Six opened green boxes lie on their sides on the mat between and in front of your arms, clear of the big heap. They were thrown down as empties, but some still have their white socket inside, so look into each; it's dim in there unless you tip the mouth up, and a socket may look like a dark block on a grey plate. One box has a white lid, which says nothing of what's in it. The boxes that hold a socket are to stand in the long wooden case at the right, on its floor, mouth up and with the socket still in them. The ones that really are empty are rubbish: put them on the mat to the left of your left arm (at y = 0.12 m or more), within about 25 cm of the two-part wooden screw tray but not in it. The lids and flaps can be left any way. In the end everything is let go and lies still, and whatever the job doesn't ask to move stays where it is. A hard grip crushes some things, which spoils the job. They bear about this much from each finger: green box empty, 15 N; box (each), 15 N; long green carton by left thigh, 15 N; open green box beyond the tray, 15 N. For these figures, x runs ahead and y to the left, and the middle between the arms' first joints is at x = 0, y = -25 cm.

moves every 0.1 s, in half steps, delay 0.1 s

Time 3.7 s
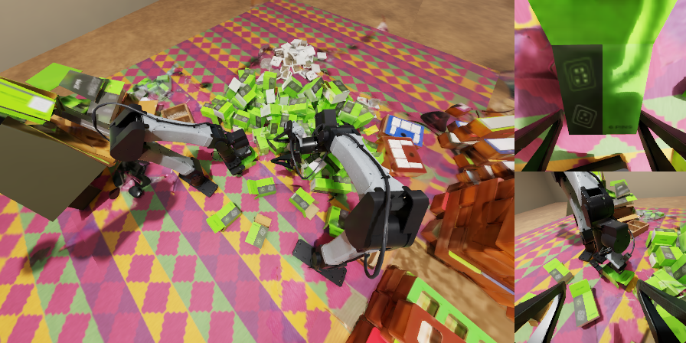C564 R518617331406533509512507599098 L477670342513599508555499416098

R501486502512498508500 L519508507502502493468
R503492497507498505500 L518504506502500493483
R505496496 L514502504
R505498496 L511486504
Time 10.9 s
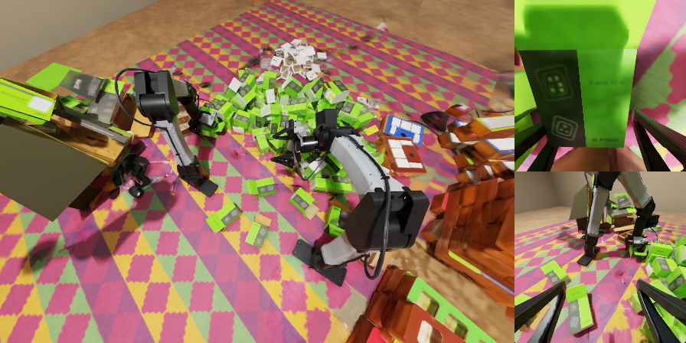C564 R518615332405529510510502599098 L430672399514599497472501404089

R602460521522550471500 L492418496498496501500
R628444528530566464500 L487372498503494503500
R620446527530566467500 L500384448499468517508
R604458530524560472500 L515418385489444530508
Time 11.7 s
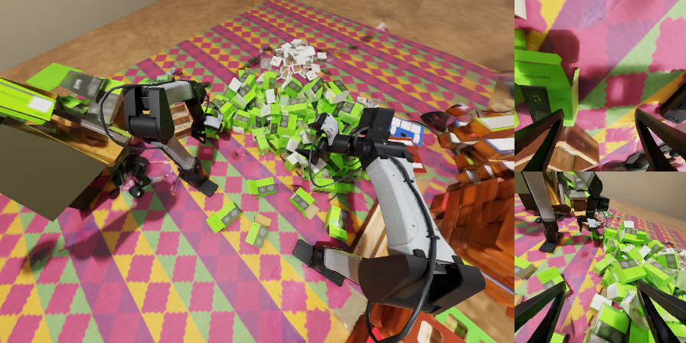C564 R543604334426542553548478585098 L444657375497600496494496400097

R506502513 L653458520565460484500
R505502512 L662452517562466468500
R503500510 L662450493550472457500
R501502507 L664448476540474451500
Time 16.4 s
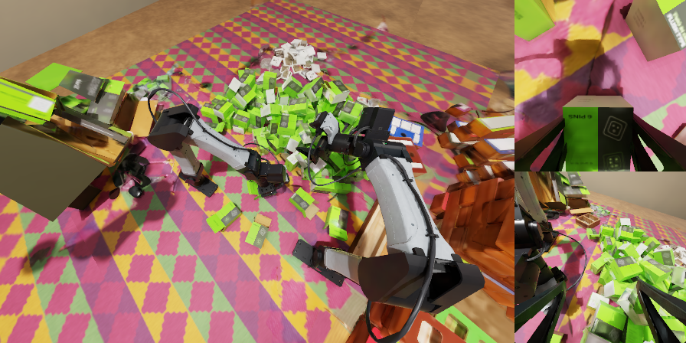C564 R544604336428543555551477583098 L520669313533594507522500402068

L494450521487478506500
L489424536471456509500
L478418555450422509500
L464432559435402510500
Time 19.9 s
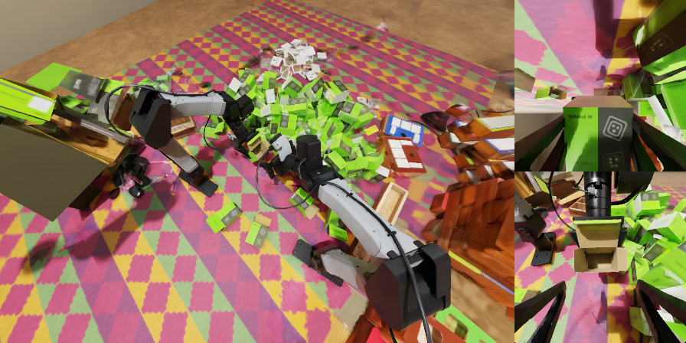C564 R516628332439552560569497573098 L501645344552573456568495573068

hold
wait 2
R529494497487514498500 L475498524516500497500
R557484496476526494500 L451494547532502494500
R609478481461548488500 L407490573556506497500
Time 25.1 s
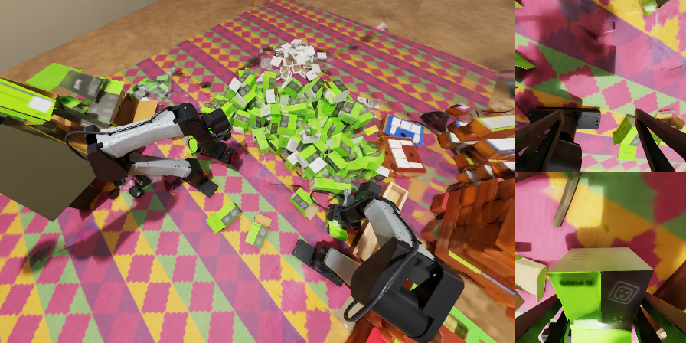C564 R589669276499600499592500462068 L466644332512599499588489453097

R460362534494470505500 L567504362480526520500
R413376543478444511500 L564510353484524519500
R361416540459416517500 L550520342490522516500
R343446528448410516500 L537526337492520515500
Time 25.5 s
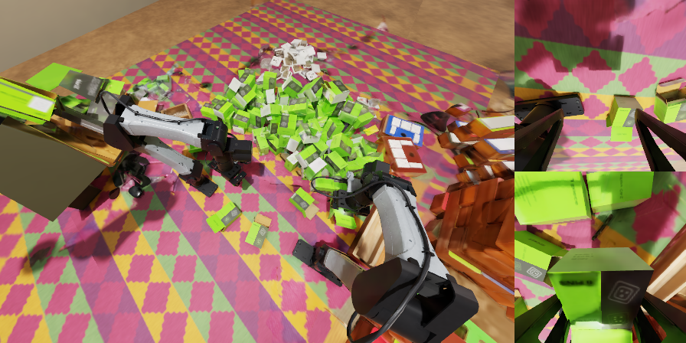C564 R581648288499600498599500487068 L477649309496599491574496433097

R346474531455410509500 L520526360495512512500
R353486546467412504500 L508522383498506510500
R365506567484420503500 L503506429
R374520583497426505500 L501494465497492500500
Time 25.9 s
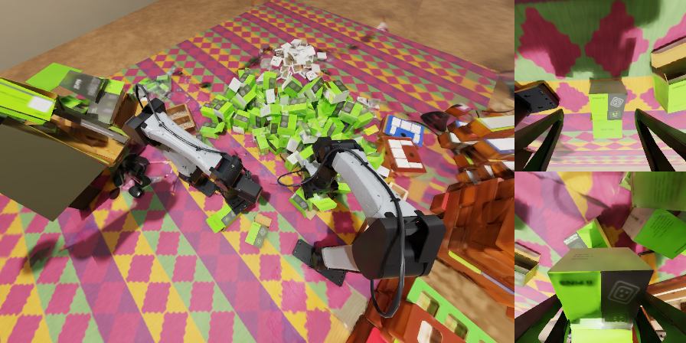C564 R555647299503598480592505538068 L478655289489599491565501424097

R382538595506434508500 L501488486497492500500
R385548608515438511500 L499488493498494501500
R384556620524442513500 L496486495
R383562625529444515500 L495486494
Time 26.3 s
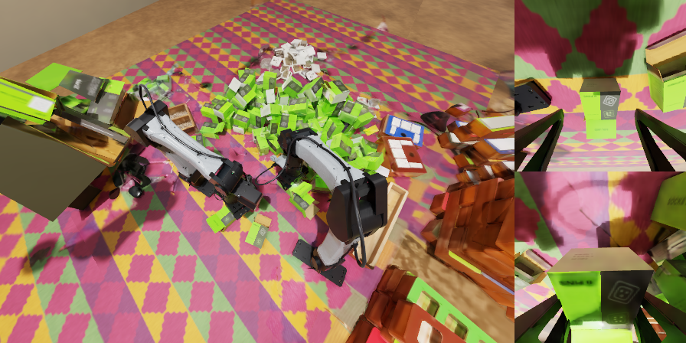C564 R536655314506599484574506567068 L479655287490599490567499426097

R400554611529452515500 L495488497
R415546598527460514500 L492492499
R448524565521476509500 L491496502
R470506542514486507500 L493498501
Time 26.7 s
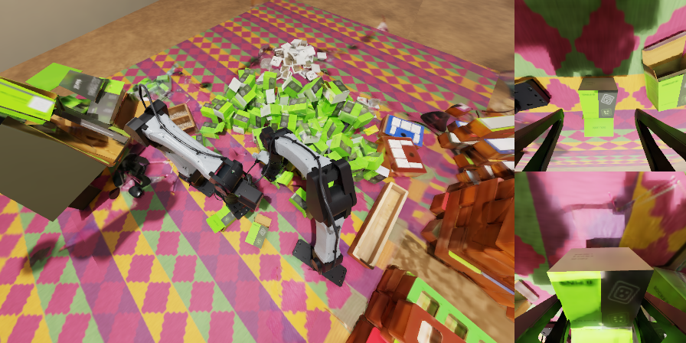C564 R523665328502600496558503581068 L479653287490599490568500427097

R485496523510494505500 L496498501
R491496518505496503500
R493496514
R493496511
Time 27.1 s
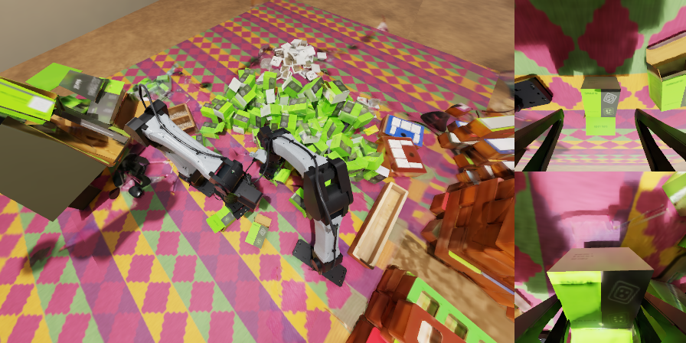C564 R522664330500600498556501583068 L479653288489599490568501427097

R495498510
R497500505
hold
hold
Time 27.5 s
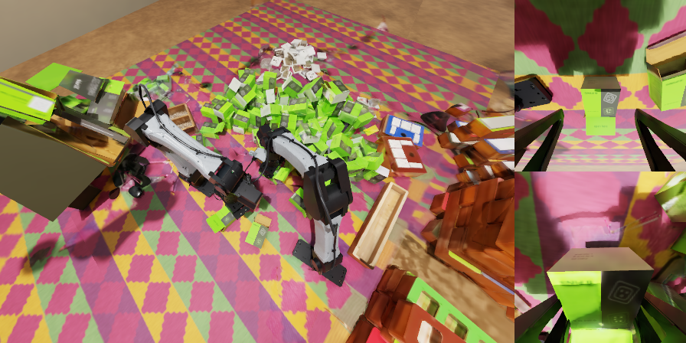C564 R521664331500600500555500583068 L479653288489599490568500427097

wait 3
R503514497 L499522496
R506528495497500497500 L497544490499504498500
R509544492 L494568490
R512556487493500495500 L492586491
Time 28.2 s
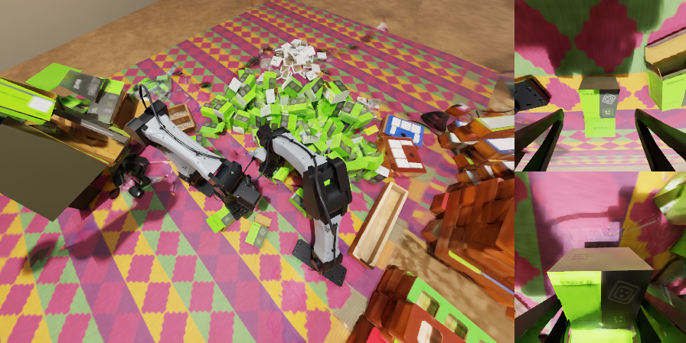C564 R521666331500600500555500583068 L478657287490599490567499425097

R512548487493500495500 L497582490
R511536491 L501574489
R508520494 L505556490
R506514492 L505546493
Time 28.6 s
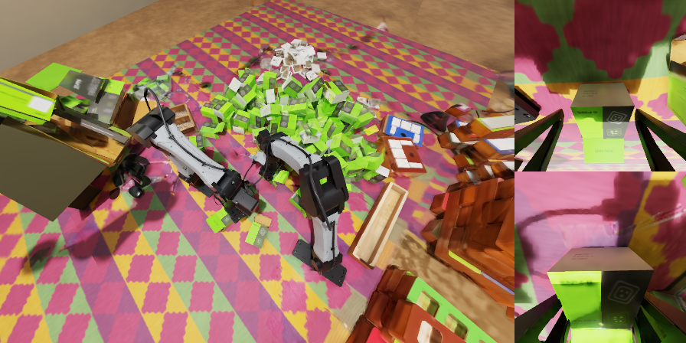C564 R521671330501600498555501584068 L476667286489599490566499425097

R506510492499500498512 L502534496502496499468
R506510492499500498512 L499528498501498502468
R506494492499500498508 L496522501503498503483
R506478492 L495522504
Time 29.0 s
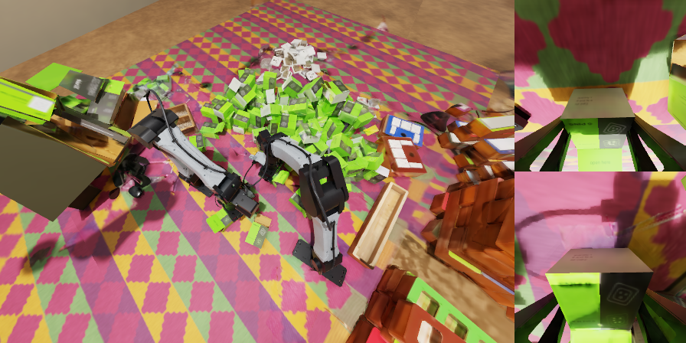C564 R522671331501600499555500584080 L477668285491599489566498425068

R504434492 L497512505
R502390493500500500500 L497502505
R489362499527508516518 L498488504
R482354494550516531518 L498474504
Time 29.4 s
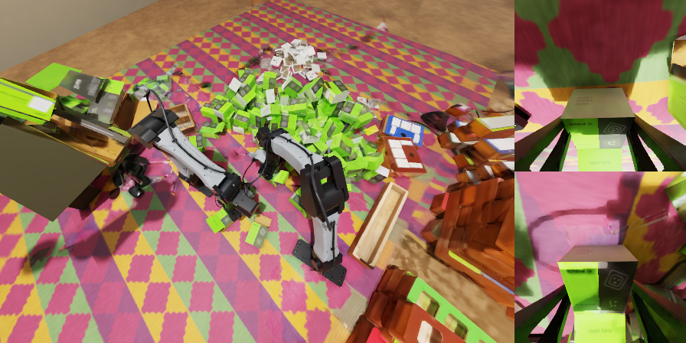C564 R521665332501600499555500584084 L477668285491599489566498425068

R477356483567524545510 L498456504
R464364494579528556500 L498442504
R459380495580528566500 L491430511496500498500
R459386498581526573500 L483422520489504496500
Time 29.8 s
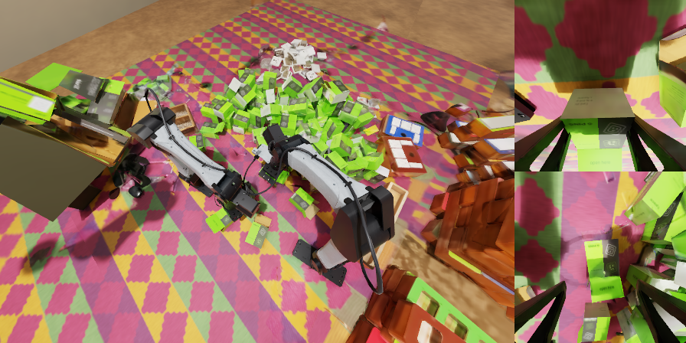C564 R521645324484593532564485575098 L478662284491599489566497425068

R463386490580524582500 L481430542471496488500
R465376483581520586500 L488440563455488481500
R470382483574514581500 L509442579447464477500
R473386486565510573500 L526438577446450480500
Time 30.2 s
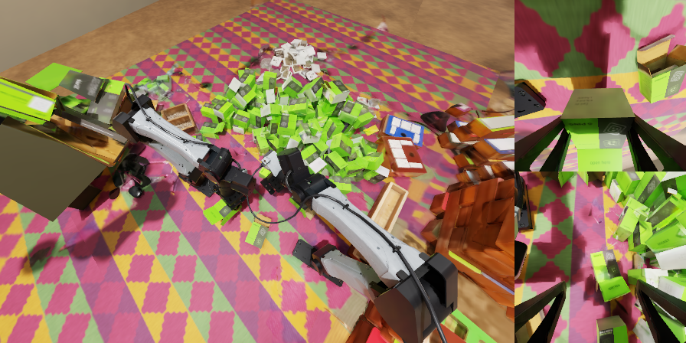C564 R520638317466573559575483564098 L478652292503596473571479433068

R476406502547506555500 L545422577446438480500
R477426509531502539500 L549412579447432477500
R480442514520500527500 L548396588446426470500
R485458507514500520500 L549384595445422466500
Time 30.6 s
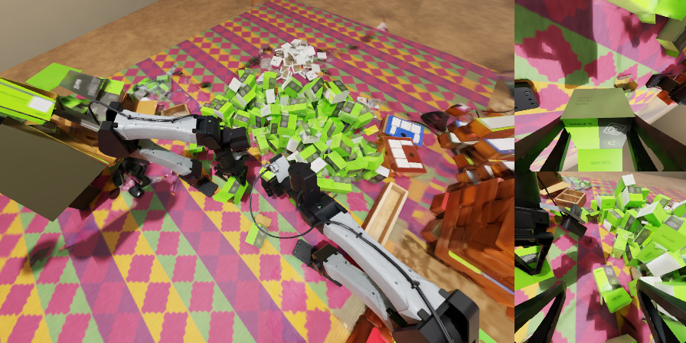C564 R518630317455551573580487558098 L485640312532585457589458482068

R488468502510500515500 L554400601433424473500
R490472501509500513500 L561420603419426479500
R492474499508498512500 L573478577402444499500
R494478500506498510500 L587524552388460511500
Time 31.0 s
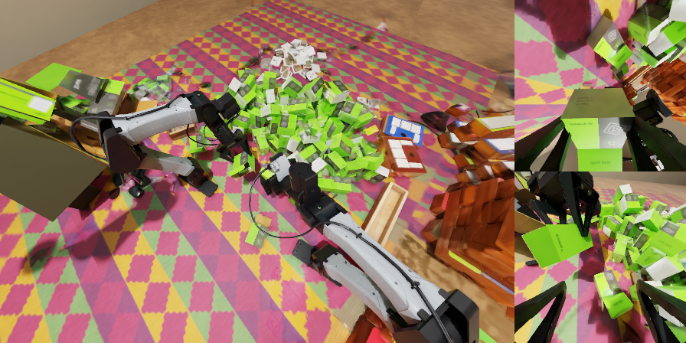C564 R517628317453547575581489558098 L493631331558567453581455537068

R497486500504498505500 L581546518401480513500
R500496500 L569542501420486510500
L547508497452492499500
L531486500474494494500
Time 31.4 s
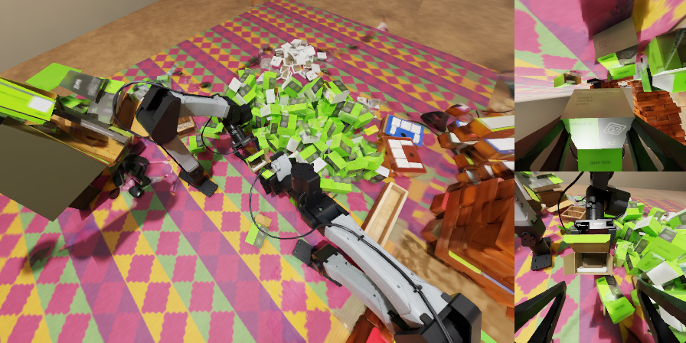C564 R516625317451544575580490559098 L501643333554551433582487556068

L521474500485496489500
L517474501489496491500
L513480500489496493500
L510482499490496495500
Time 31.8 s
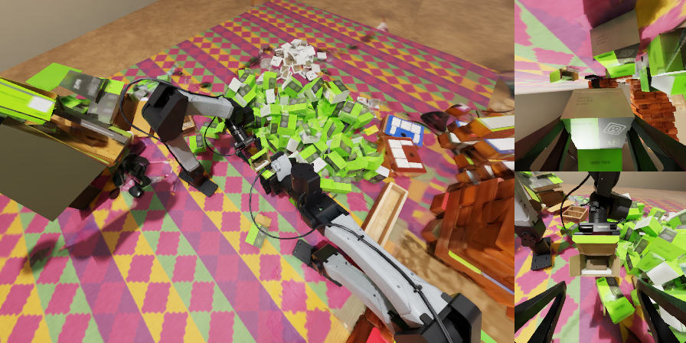C564 R516625317451544575580490559098 L503642333556546431581489558068

L508484501492498494500
L506490500495498497500
L503496500
hold
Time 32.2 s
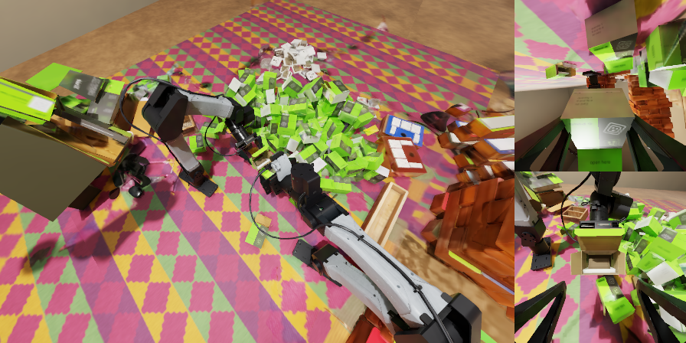C564 R516625317451544575580490559098 L505640333558543431580488559068

hold
hold
hold
hold
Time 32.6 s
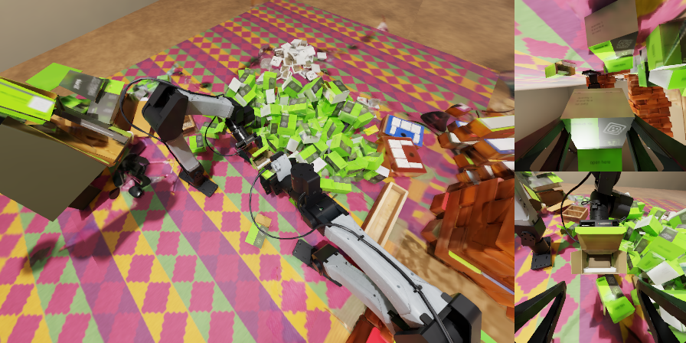C564 R516626317451545575580490559098 L505640333558542430580489560068

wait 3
R490508513501500502500
R479518525500500503500
R470528542
R465528551
R463512552505502506500
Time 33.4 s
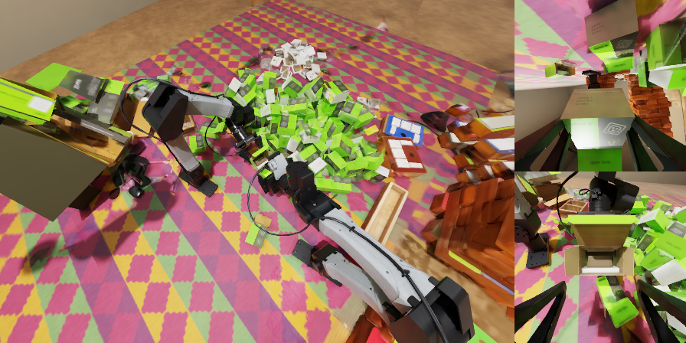C564 R514632320452549573580490559098 L505640333558542430579489560068

R464494554509502508500
R469478550512502511500
R475476545512502511500
R482478534511502509500
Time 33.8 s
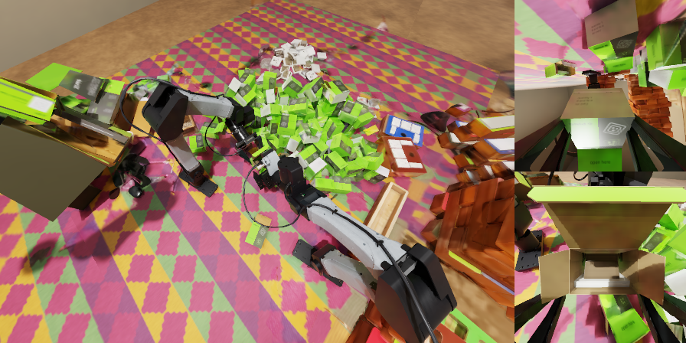C564 R510636326452549573580490560098 L505640333558542430579489560068

R486480527508502509500
R488478520506502508500
R490478516506502508500
R490480513505502506500
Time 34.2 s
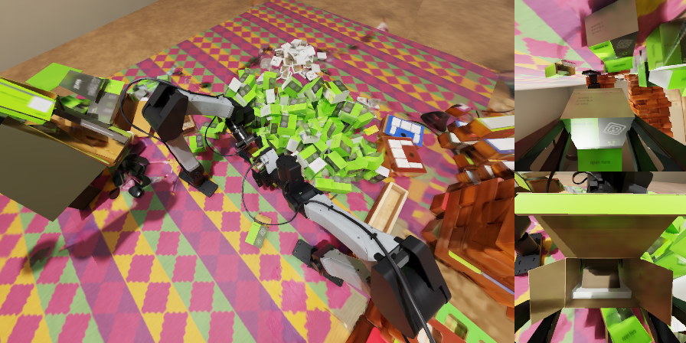C564 R509636328451548573580490559098 L505640333558542430579489560068

R493482514505502506500
R493484514505502506500
R495486512504502505500
R496490508
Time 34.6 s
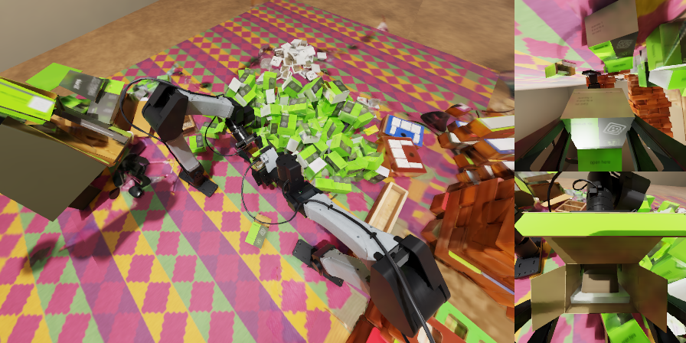C564 R508635329451546574580490559098 L505640333558543431580489560068

R498494504
hold
hold
hold
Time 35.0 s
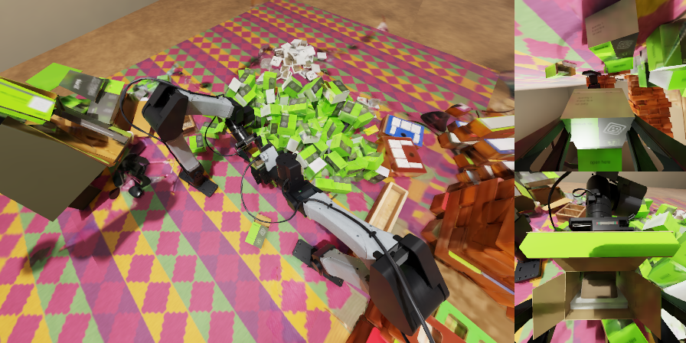C564 R508634329450545575580491559098 L504640333558543431580489560068

hold
R502502499500500500468
R502502499500500500468
R502502499500502500483
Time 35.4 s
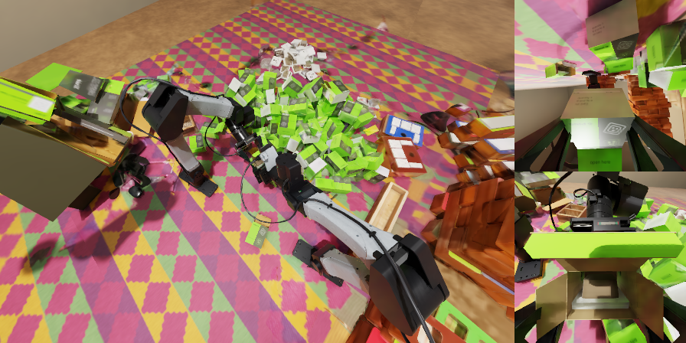C564 R508634329450545575580491559068 L504640333558543431580489560068

hold
hold
R504502499
L500498500502500499521
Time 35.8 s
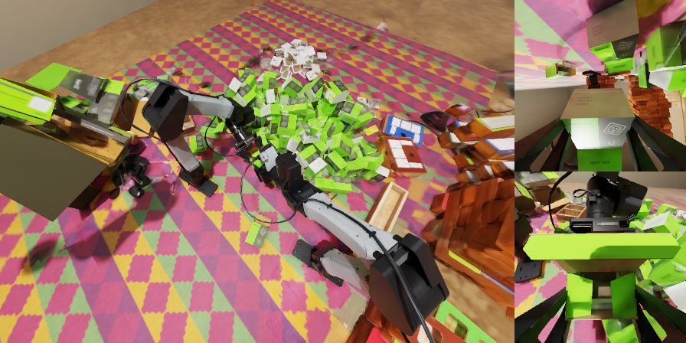C564 R508634329450545575580491559068 L504640333558543431580489560068

L498498501502500499521
L491492511502500499513
R502502499 L481486521
L459468548
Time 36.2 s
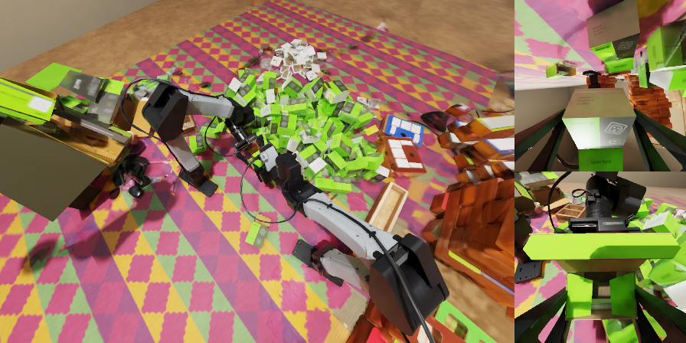C564 R508634329451545575581491558068 L503640333558543430579490560089

L443454572
L437468556522518489508
L434486522541538483508
R510490487 L449518480566560473505
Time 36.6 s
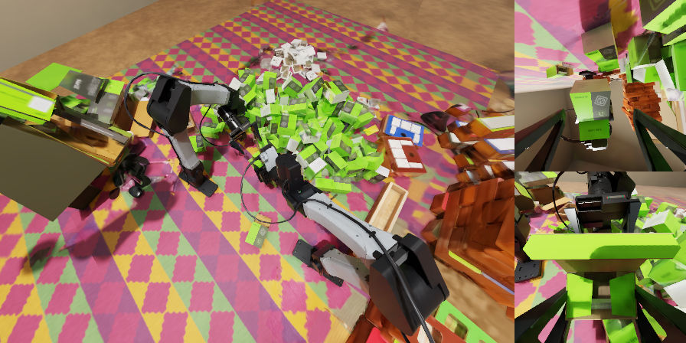C564 R508634329451545575581491558068 L496635345560545434579481558096

R521482472498500501500 L466538469587572463500
R565482447477526509500 L483548470602578453500
R602484429457550518500 L493554480609580447500
R637504420440578525500 L508556501612580444500
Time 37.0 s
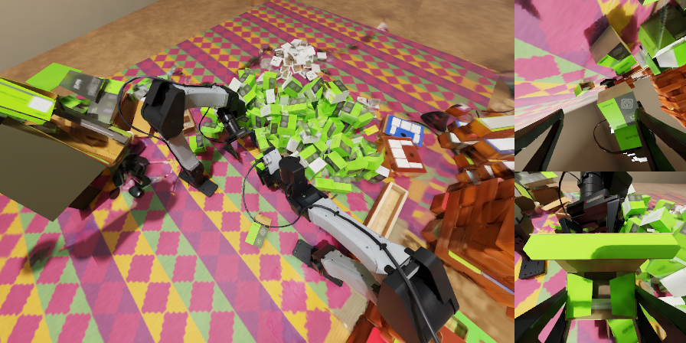C564 R512631324453546575583496555068 L493640339547559434586454521097

R657534414425596527500 L519556516614582443500
R665554404423608526500 L534546524611588445500
R670550395426616524500 L542538530611594448500
R676532392440622519500 L553528531606602455500
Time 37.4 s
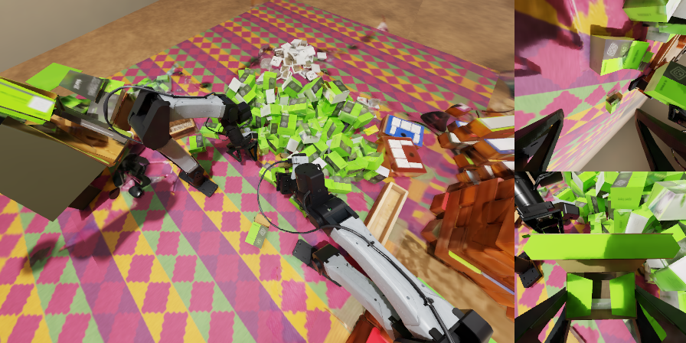C564 R536633310483567573598521504068 L495648336539578451563439453097

R681518391450624516500 L556524529601606461500
R683514392457626511500 L560516525595614469500
R682510390460626508500 L567508527591618475500
R675506385460626508500 L575506523584622481500
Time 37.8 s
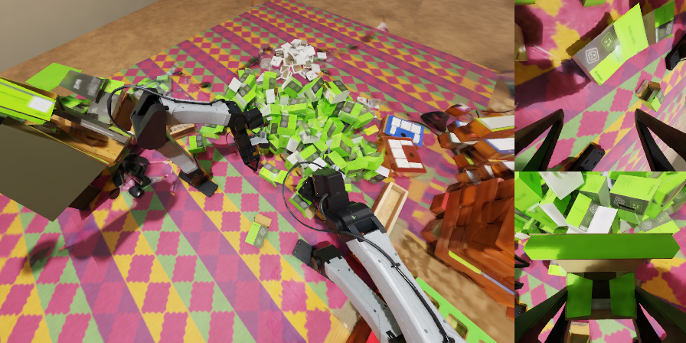C564 R563635297518581557577525441068 L501652334526590466515461409097

R669502380462624508500 L572506517577624489500
R656504378462618514500 L561504514566610497500
R642506377465612517500 L547502512555594500500
R622510378468604524500 L526498518538560502500
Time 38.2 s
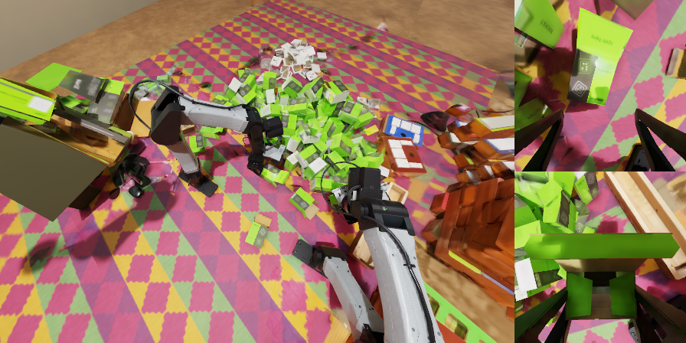C564 R591635282540589523519516403068 L511654332514597483460490409097

R602512382476596531500 L514496520526534499500
R583518375484592534500 L510492521516516497500
R569524371490588537500 L513492518512510495500
R545538380496578535500 L516490515510506494500
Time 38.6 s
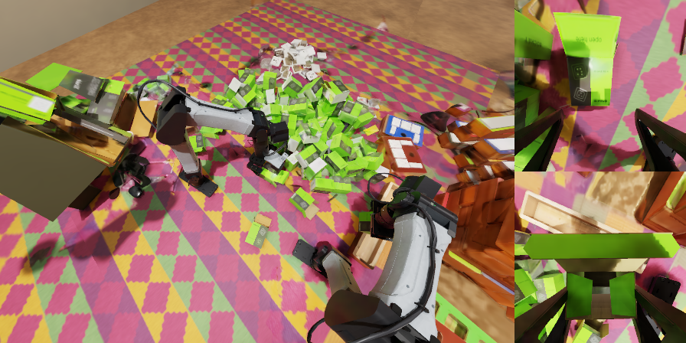C564 R610638263533594493460508409068 L511655333510599488448495415097

R528550394500566531500 L516490513508504494500
R505550435502538524500 L515490511506502495500
R491550468501516517500 L512494508503500495500
R484534493500502513500 L508498504
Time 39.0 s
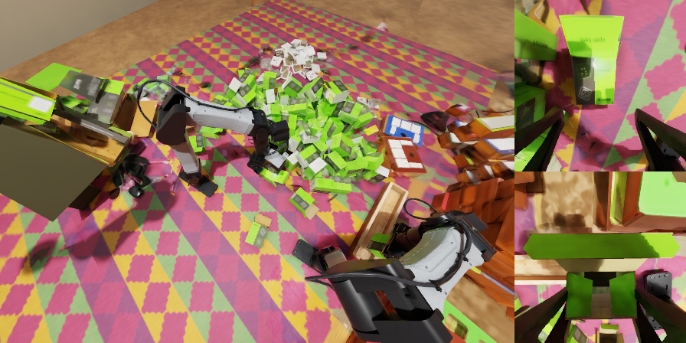C564 R616646249519597485432502426068 L513653334511599491446498416097

R484518500501498510500 L504500502
R484508500501496510500
R482506497499496511500
R478506495498496513500
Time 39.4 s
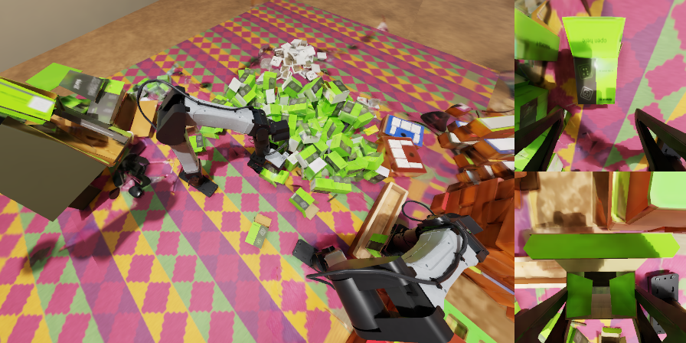C564 R616647249520597487433504426068 L513653334511599491446499416097

R478506495496496514500
R479506494496496511500
R482504494498498510500
R488502495498498507500
